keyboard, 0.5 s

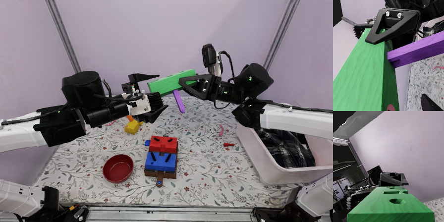R 36 212 377, -95 -30 -8, -21 44 88, 60. L -22 245 375, 85 -1 53, 26 88 -40, 86. Camera 649, 0 64 77, 100 1 0

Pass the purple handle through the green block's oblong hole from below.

R> x41 L> d3 w2 x1
